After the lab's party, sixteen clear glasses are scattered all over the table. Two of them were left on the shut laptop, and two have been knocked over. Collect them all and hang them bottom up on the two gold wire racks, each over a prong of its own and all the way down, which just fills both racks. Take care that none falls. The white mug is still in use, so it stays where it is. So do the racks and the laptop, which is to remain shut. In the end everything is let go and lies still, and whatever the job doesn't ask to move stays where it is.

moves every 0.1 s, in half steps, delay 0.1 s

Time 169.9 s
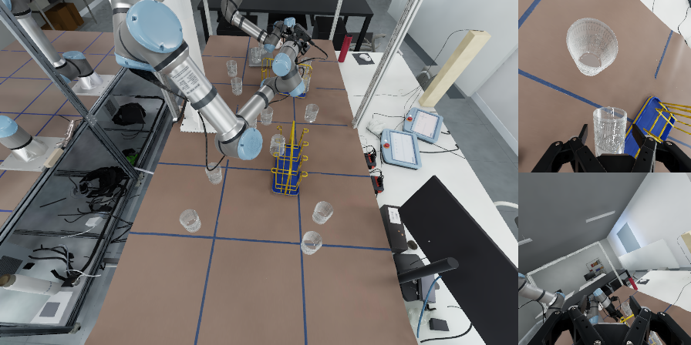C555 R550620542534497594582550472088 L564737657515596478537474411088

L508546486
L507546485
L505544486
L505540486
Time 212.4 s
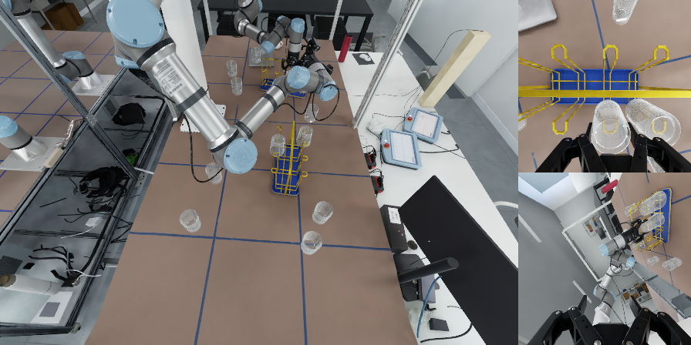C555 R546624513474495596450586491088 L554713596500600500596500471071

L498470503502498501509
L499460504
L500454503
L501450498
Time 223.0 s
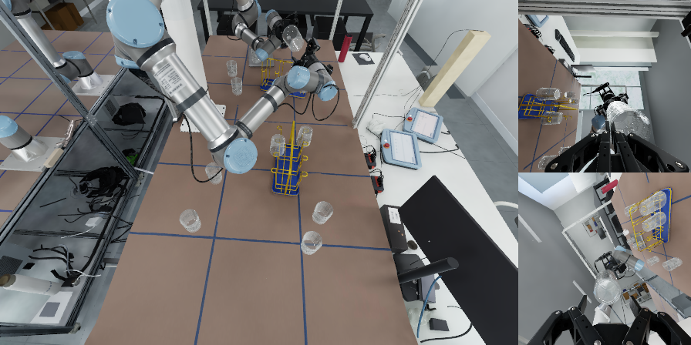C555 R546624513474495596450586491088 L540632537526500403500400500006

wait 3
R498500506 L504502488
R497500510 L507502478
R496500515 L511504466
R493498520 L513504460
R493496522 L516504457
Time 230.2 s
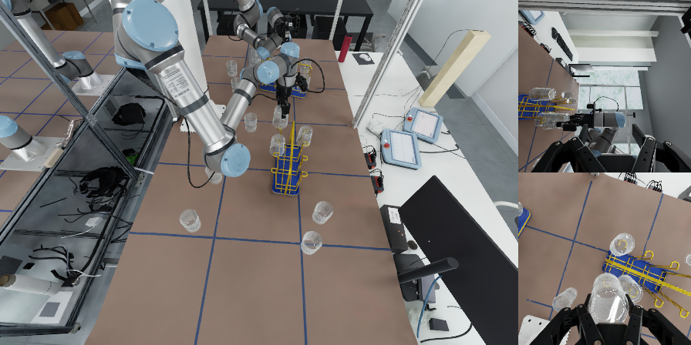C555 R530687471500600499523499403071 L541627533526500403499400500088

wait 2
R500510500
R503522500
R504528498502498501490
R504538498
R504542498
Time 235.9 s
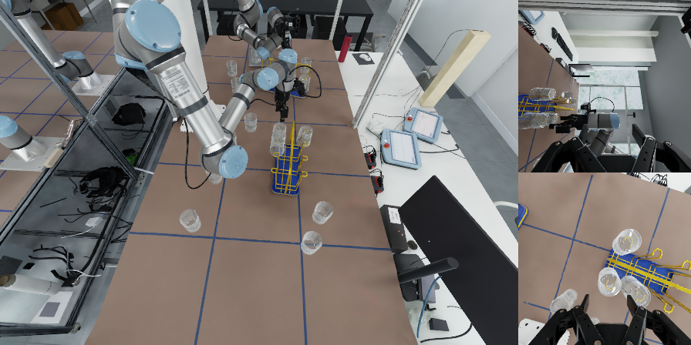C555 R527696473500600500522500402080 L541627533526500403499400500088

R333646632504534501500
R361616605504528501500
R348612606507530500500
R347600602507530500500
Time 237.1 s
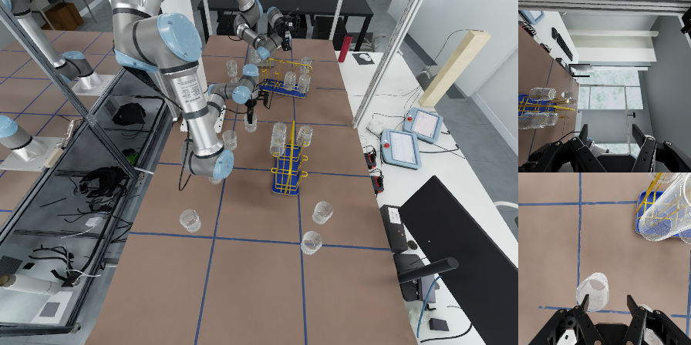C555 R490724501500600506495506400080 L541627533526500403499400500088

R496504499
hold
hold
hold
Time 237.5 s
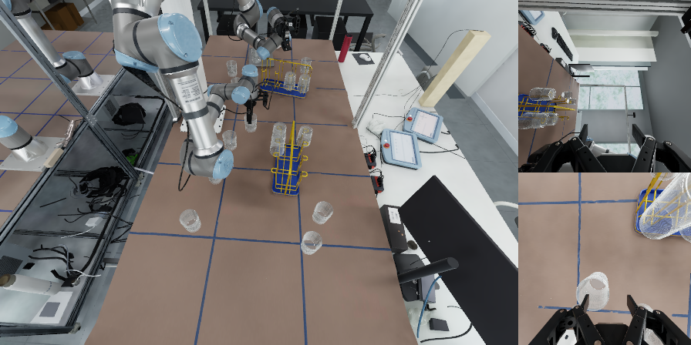C555 R489724501500600506495506400080 L541627533526500403499400500088

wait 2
R502510501500500500460
R500522500500500500460
R499534502500500500460
R497544500
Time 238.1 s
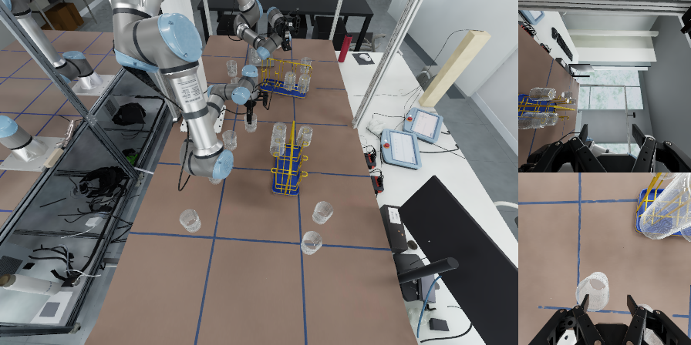C555 R489725501500600506495506400074 L541627533526500403499400500088

R497546500500500500463
R497544500500500500479
R497540500500500500491
R497528500500500500460
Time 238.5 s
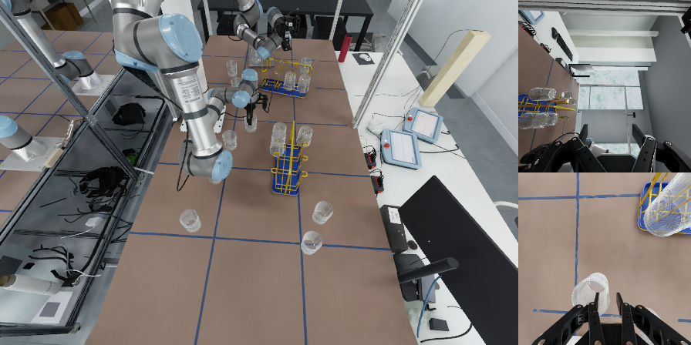C555 R488730501500600506495506400036 L541627533526500403499400500088

R498518499499500502468
R498510499499500502470
R500504500499500502470
R500490500500500500483
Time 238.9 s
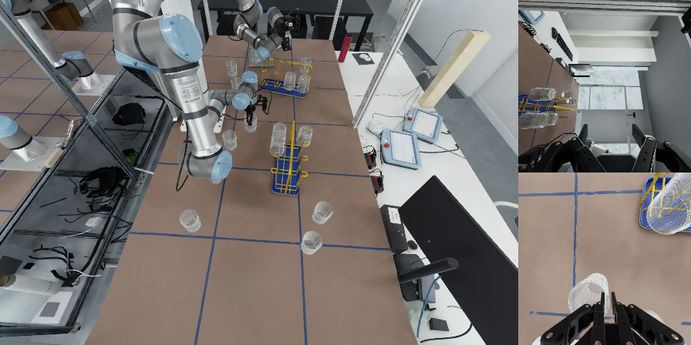C555 R488733501500600506495506400012 L541627533526500403499400500088

R500476500498500499494
R500466500498500499494
R502454501500500500494
R502450501
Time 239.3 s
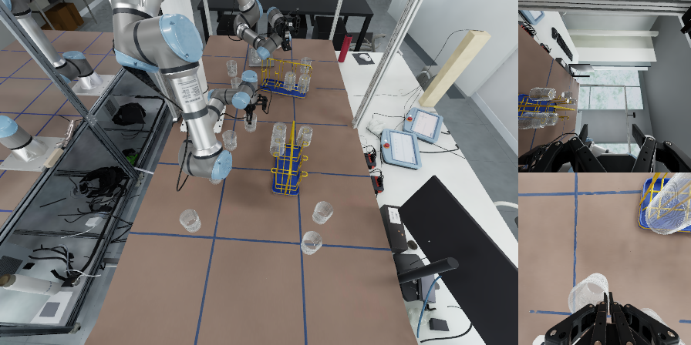C555 R488732501500600506495506400007 L541627533526500403499400500088

R502450501
R502462501
R502474501
R502484501
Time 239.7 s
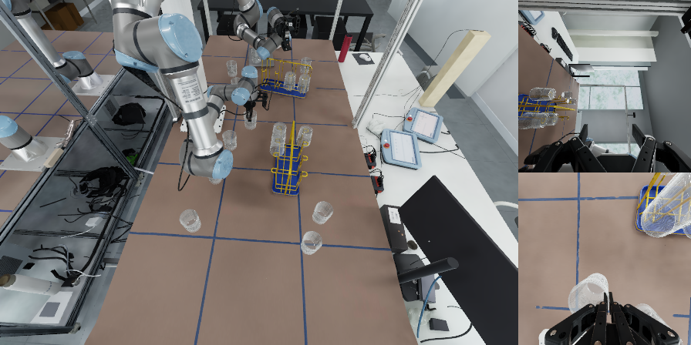C555 R488726501500600505495505400007 L541627533526500403499400500088

R502490501
R502494501
hold
hold
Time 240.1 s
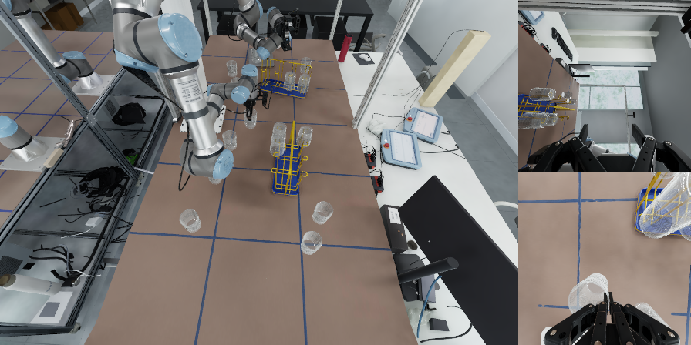C555 R488724501500600506495506400007 L541627533526500403499400500088

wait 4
R496504495499498504494
R492504491498496509494
R484502485497494518494
R477500477498492526494
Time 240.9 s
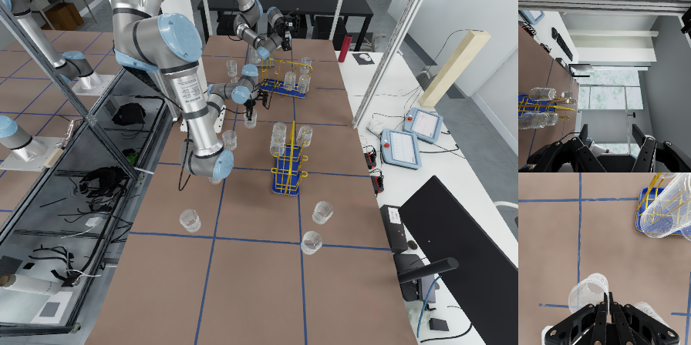C555 R488724501498600506496506400007 L541627533526500403499400500088

R471494475499490534494
R466488472501488541494
R461478472503488548494
R459466474509488554494
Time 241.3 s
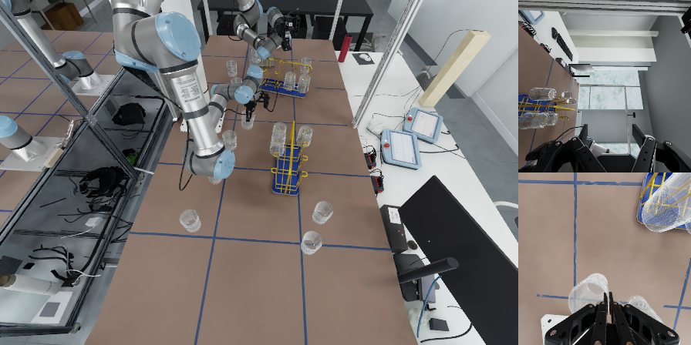C555 R484724498485599505499505400007 L541627533526500403499400500088

R460452480513490558494
R464438488521492561494
R471420498527496563494
R480404510537500564494
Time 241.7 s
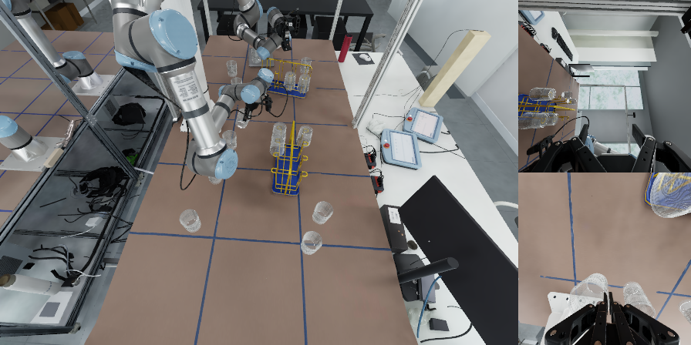C555 R479719496462592508502509400007 L541627533526500403499400500088

R494386521544506564494
R512370534552512560494
R533354546559518558494
R557342554565524550494
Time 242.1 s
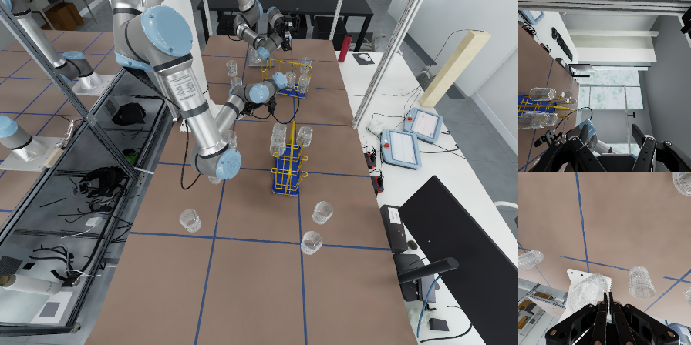C555 R478707497440576523496526403007 L541627533526500403499400500088

R582330560570530544494
R607324562575538537494
R631318560575542530494
R651316553576548523494
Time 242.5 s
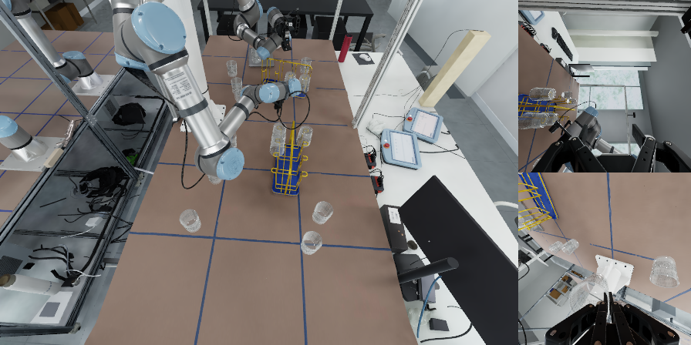C555 R484690503431556545481546413007 L541627533526500403499400500088

R669316546575552514494
R683320534572556508494
R690326522569558502494
R690336509565558497494
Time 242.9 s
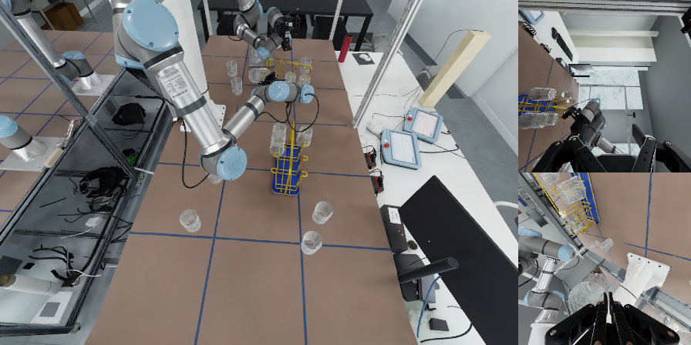C555 R504666510440529575459569441007 L541627533526500403499400500088

R684348497558556494494
R674362487552552492494
R657378479544548488494
R637396476536542490494
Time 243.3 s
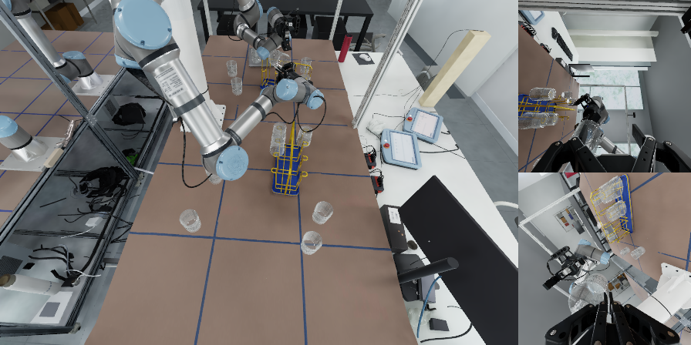C555 R526647511459508591450581470007 L541627533526500403499400500088

R610418478529534492494
R580440481520526493494
R553462487514516495494
R529478492507510498494
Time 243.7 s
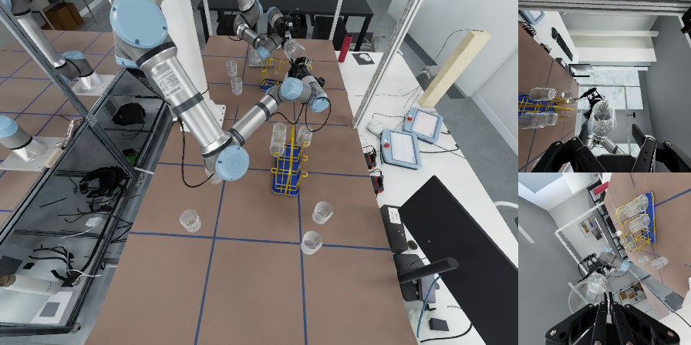C555 R540637508474498596450586489007 L541627533526500403499400500088

R515488497504506498494
R508494499
R506496499
R503496500
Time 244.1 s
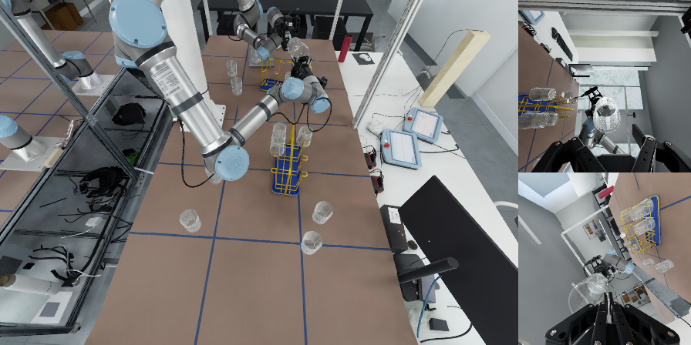C555 R543635507477496597451587492007 L541627533526500403499400500088

hold
hold
hold
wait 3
R496500512 L502500494
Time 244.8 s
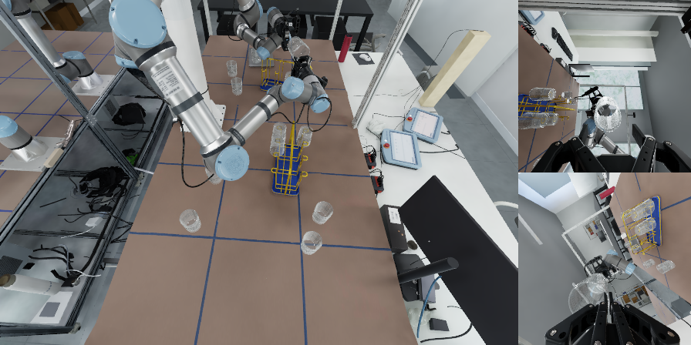C555 R543634507477495597451587493007 L541627533526500403499400500088

R493498522 L504500488
R489498534 L503500482
R486498542 L504500478
R486498542 L504500475
R486498542 L503502477
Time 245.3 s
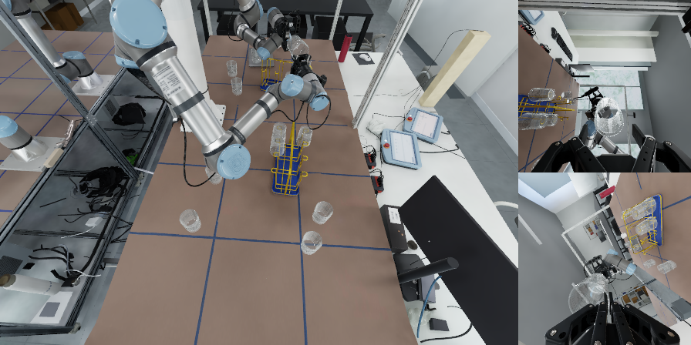C555 R542634511477495597451587493007 L541627531526500403499400500088

R486500537 L503500477
R489500534 L503500480
R491500526 L501500486
R495500516 L500500490
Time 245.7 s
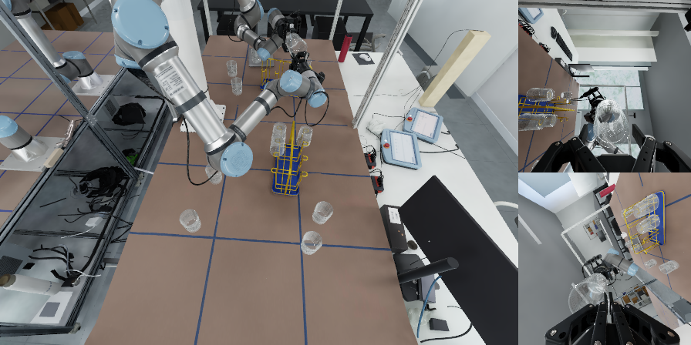C555 R541634515477495597451587493007 L542627529526500403499400500088

R496502509 L498500493500500500493
R496502505 L499500494500500500493
R498502503 L498500496500500500460
R498502503 L498500496500500500460
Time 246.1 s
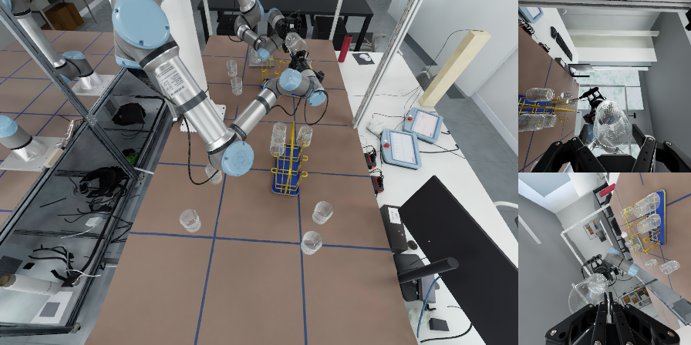C555 R540633516477495597451587493007 L542627528526500403499400500086

R499502502500500500540 L500500497500500500460
R499502502500500500540 L498500499500500500460
R502492491500500500540 L497496508500500500470
R503484482500500500540 L494486518500500500470
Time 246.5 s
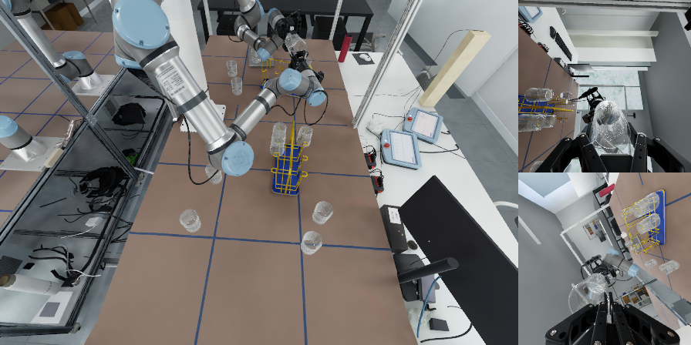C555 R540634516477496597451587493013 L542627528526500403499400500071

R507478475500500500540 L492476527500500500470
R511472466500500500540 L490472535
R512472461500500500540 L492468540
R511476466499500502540 L493472535
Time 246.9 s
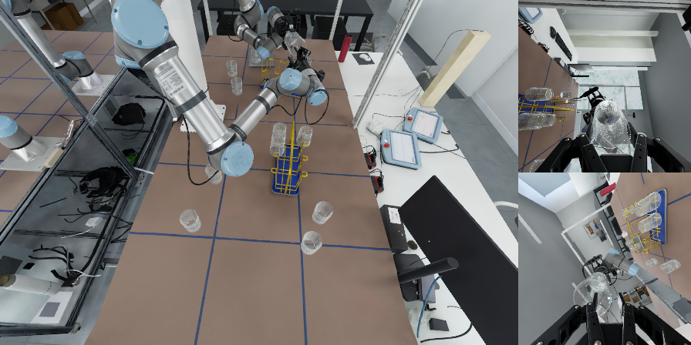C555 R540632515477495597451587493047 L541625530526500403499400500071

R508484473499500502532 L495480526
R506490482499500502518 L498488519
R504496488 L499492512
R502500491 L501496508
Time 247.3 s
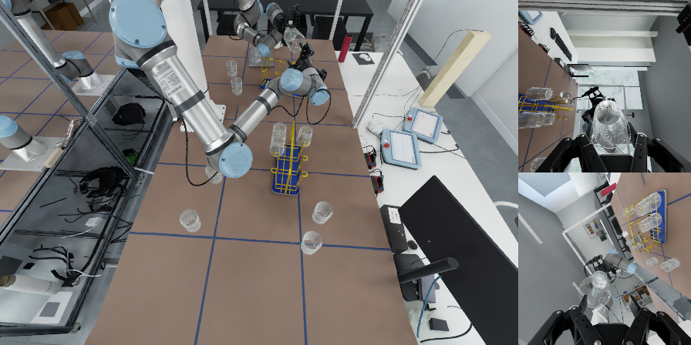C555 R541628512477495597450587493087 L540622533526500403499400500071

R502502494 L501498506
R502502494 L501498506
R502502494 L502498504
R502502497
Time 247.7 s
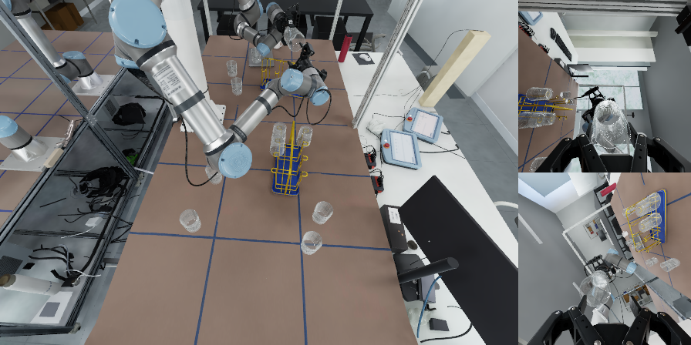C555 R541628511477495597450586493088 L540622534526500403499400500071

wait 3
L500502500
L504510498503498502490
L511518499508496506490
L518532499516494509490
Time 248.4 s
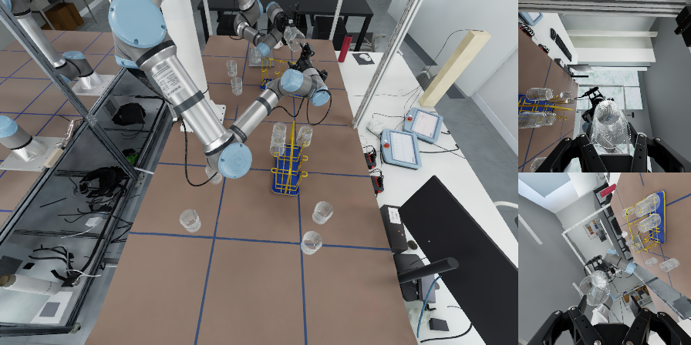C555 R542629511477495597450586492088 L540621534526500404499400500071

L526544499520490513490
L533558503527486518490
L538572506531484522490
L543584513538480526490
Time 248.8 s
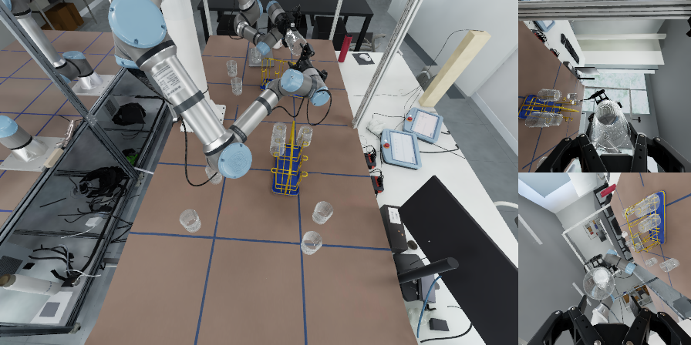C555 R542629511477495597450586492088 L543626534529507405504400494071

L545596520542478530490
L547606531546474532490
L544616544550472536490
L542624557552470537490
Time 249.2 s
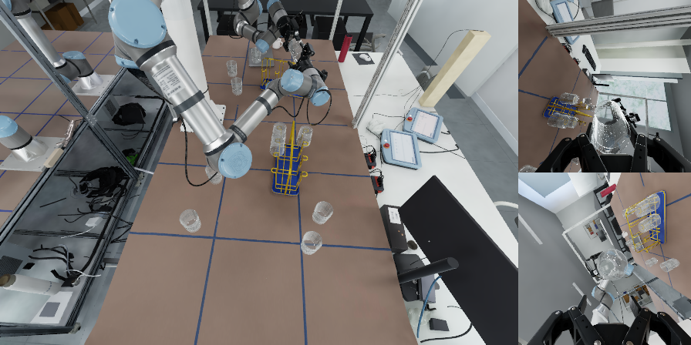C555 R542629511477495597450586492088 L549637536536528411518404477071

L535628572554468541490
L527632586554466544490
L517632599555464547490
L506630613555464550490
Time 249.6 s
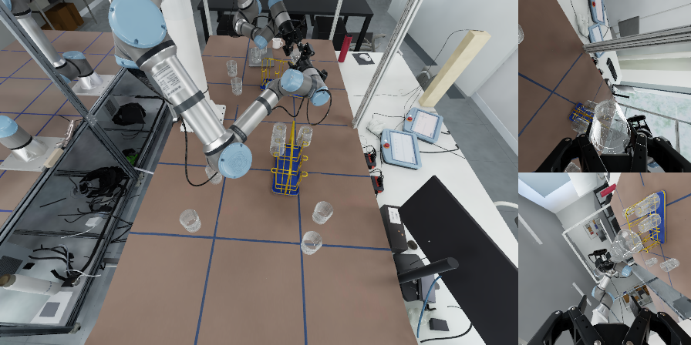C555 R542629511477495597450586492088 L553653544540553425537416460071

L495626625555462550490
L484620636554460551490
L472612642554460551490
L461604646551460552490
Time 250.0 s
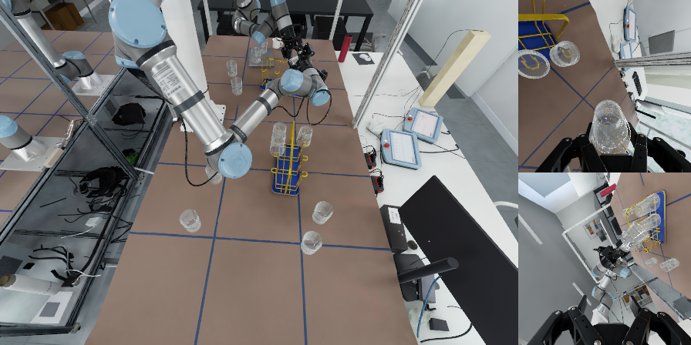C555 R542629511477495597450586492088 L554666556537573443557434451071

L451592649548460549490
L441582649546460548490
L435570647543460546490
L430558640540462543490
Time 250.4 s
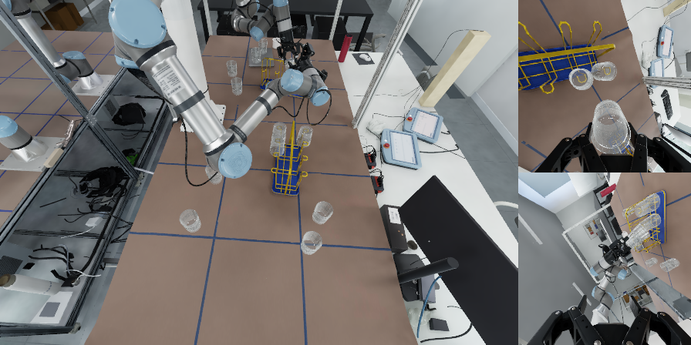C555 R542629511477495597450586492088 L550679573527590466576458451071

L429548632537464541490
L428538621534466538490
L432530609530468533490
L435522594525472529490
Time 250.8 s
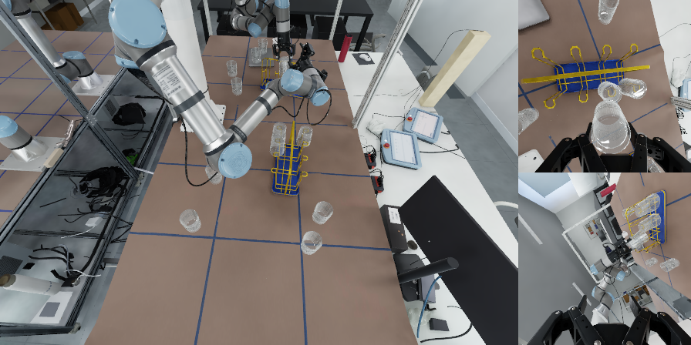C555 R542629511477495597450586492088 L540686591513598487590483460071

L444516580522476524490
L454512563517482521490
L466508544512486514490
L478504529508492509490
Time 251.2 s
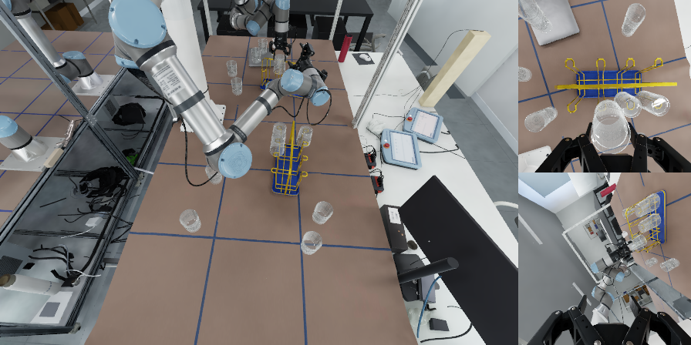C555 R542629511477495597450586492088 L534688600504600496595495468071

L487502517505496506490
L493500510
L496500505
hold
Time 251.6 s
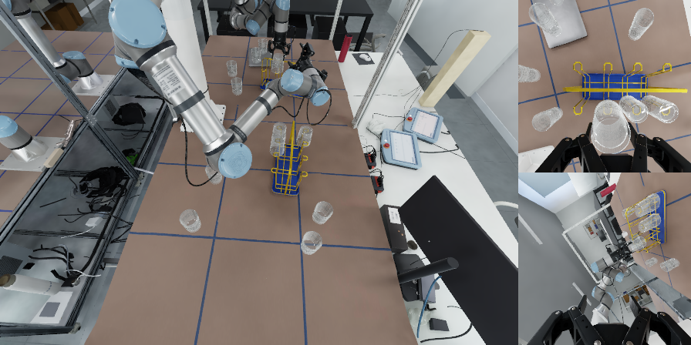C555 R542629511477495597450586492088 L532689604500600500596500471071

hold
hold
hold
L498510499
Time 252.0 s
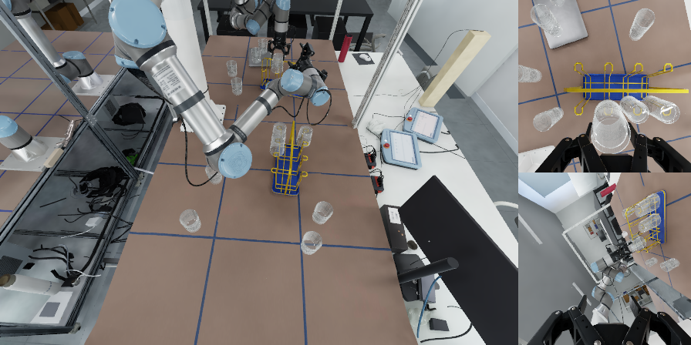C555 R542629511477495597450586492088 L531689604499600500596501471071

L496520499
L496532499
L496542502
L496548502
L499552502
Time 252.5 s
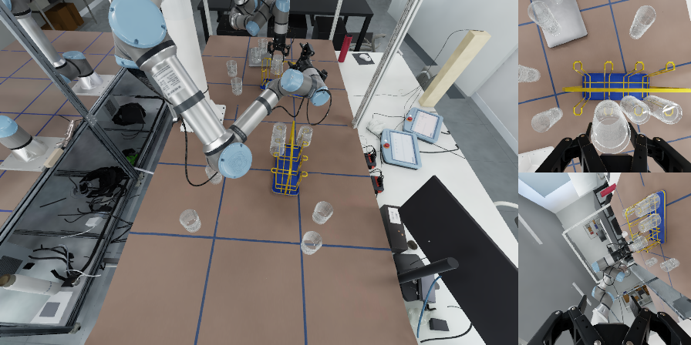C555 R542629511477495597450586492088 L531691604499600500596500471071

L499554502
L499554502
L499554502
L498546503
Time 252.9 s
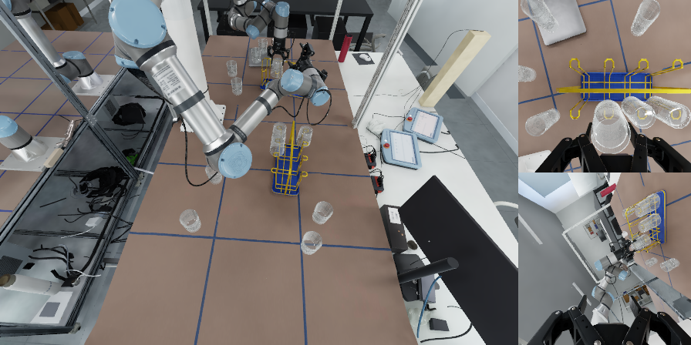C555 R542629511477495597450586492088 L531697604499600500596500471071

L498546503
L498546503
L498548503
L499550502
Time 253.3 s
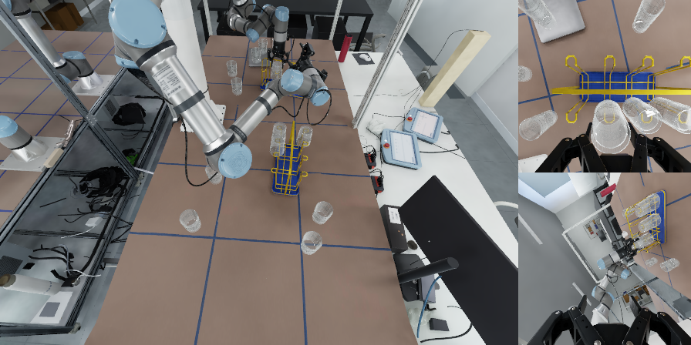C555 R542629511477495597450586492088 L531702604499600500596500471071

L499552502
L499554502
L498554503
L498546503
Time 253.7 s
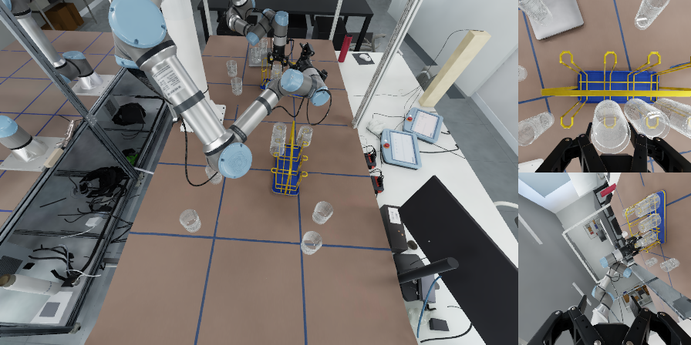C555 R542629511477495597450586492088 L531708604499600500596500471071

L498536503
L496526502
L496518502
L499512502
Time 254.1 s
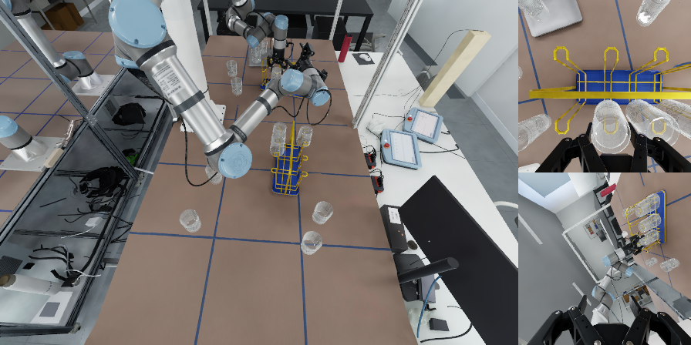C555 R542629511477495597450586492088 L531712604499600500596500471071

L499508502501498498514
L499508502501498498509
L499494502500498500509
L499480502500500500509
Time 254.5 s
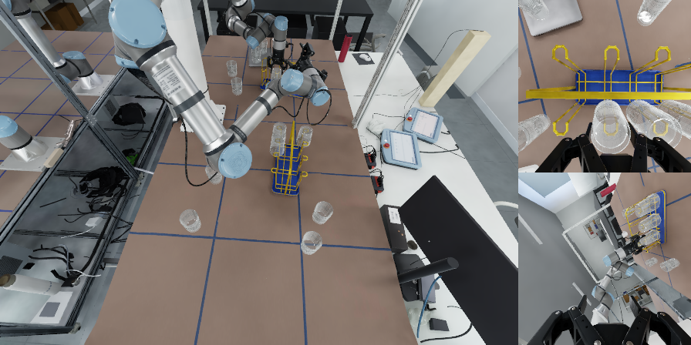C555 R542629511477495597450586492088 L531713604500600500596500471071

L499466502500500500508
L499456502
L500448500
L501446498
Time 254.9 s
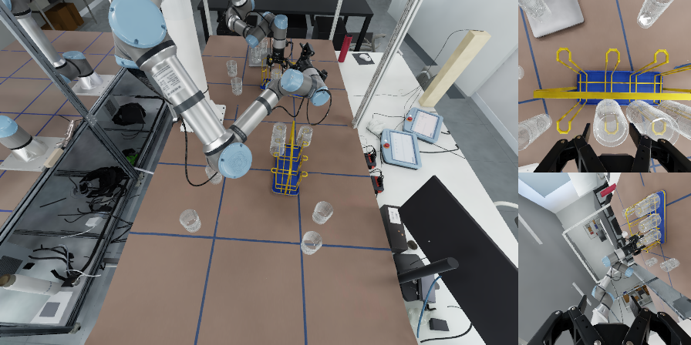C555 R542629511477495597450586492088 L531711604500600500596500472079

L501444498
L501456498
L501456498
L501456498
